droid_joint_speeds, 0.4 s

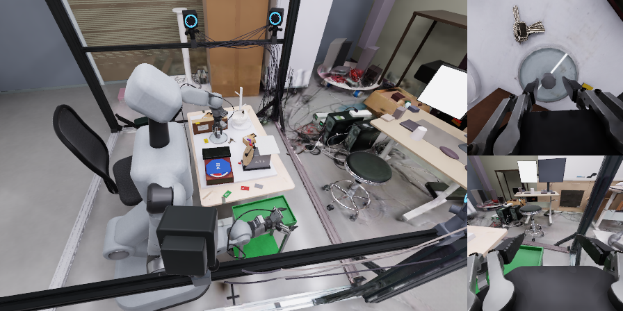R joints -78 78 32 113 11 -21 -6, 540 -209 103, 95 14 -28, 15 -99 0, 100. L joints 164 -3 -110 -87 -16 27 63, 312 590 31, 0 1 -100, -80 -59 0, 47. Camera 126 -650 1070, 17 68 -71, 97 -23 1

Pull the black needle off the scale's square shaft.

[0.00, 0.00, 0.00, 0.00, 0.00, 0.00, 0.00, 0.00, -0.36, -0.70, 0.11, -0.81, -0.36, 0.07, -0.43, 0.58]
